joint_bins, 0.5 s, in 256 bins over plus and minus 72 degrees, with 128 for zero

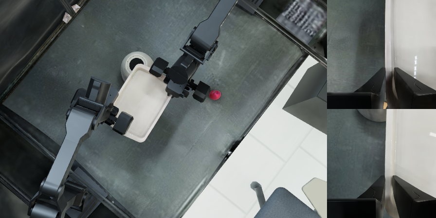R joints 23 85 71 -62 5 9, -85 -177 156, 0 26 -97, 99 16 5, 6. L joints 1 106 84 -31 -1 -5, 38 -16 156, 5 -61 -79, -99 -16 5, 7. Camera 133 -168 1410, -7 8 -99, 78 63 0

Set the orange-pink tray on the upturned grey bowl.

140 166 170 122 130 140 0 105 103 99 130 114 109 0
